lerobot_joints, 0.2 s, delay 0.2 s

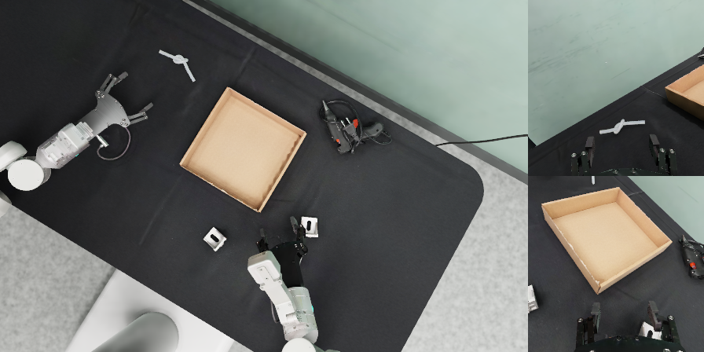R joints 16 52 -32 -103 21 25 24, 485 -170 81, 61 54 -58, 77 -58 27, 60. L joints -11 36 26 -81 -14 -7 1, 577 232 82, 94 -30 -13, -33 -88 -35, 70. Camera 512 -116 889, 6 4 -100, 51 -86 0
{"right_j1.pos": 16.4, "right_j2.pos": 51.5, "right_j3.pos": -32.0, "right_j4.pos": -103.0, "right_j5.pos": 21.0, "right_j6.pos": 24.9, "right_j7.pos": 24.0, "right_grip.pos": 87, "left_j1.pos": -10.5, "left_j2.pos": 35.7, "left_j3.pos": 26.2, "left_j4.pos": -81.0, "left_j5.pos": -13.7, "left_j6.pos": -6.9, "left_j7.pos": 1.0, "left_grip.pos": 100}

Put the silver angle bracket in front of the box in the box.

{"right_j1.pos": 28.8, "right_j2.pos": 52.2, "right_j3.pos": -41.1, "right_j4.pos": -105.1, "right_j5.pos": 16.7, "right_j6.pos": 36.0, "right_j7.pos": 40.7, "right_grip.pos": 85, "left_j1.pos": -10.5, "left_j2.pos": 35.7, "left_j3.pos": 26.2, "left_j4.pos": -81.0, "left_j5.pos": -13.7, "left_j6.pos": -6.9, "left_j7.pos": 1.0, "left_grip.pos": 100}
